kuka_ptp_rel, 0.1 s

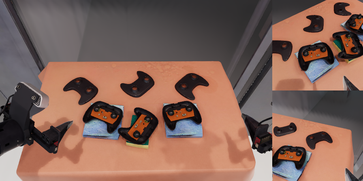R joints -35 29 22 -23 -53 -25, 235 -299 211, 87 34 -35, 37 -93 0, 81. L joints -13 35 28 -22 18 13, 237 193 198, 70 -50 -50, -59 -81 -1, 82. Camera -38 -1 649, 62 0 -79, 0 -100 0

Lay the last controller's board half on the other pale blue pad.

R: GRIP(81.8)
L: PTP_REL {A1 1.53, A2 -1.11, A3 0.07, A4 -1.09, A5 0.69, A6 0.27}
L: GRIP(81.8)
